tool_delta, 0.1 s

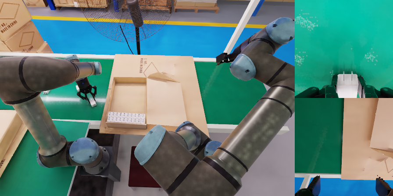R 389 529 559, 0 87 49, -100 0 0, 88. L -384 926 599, 25 87 -43, 87 -1 50, 34. Camera 945, 1 83 56, 100 -1 0

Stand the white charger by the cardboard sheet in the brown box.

L498500499500499500490
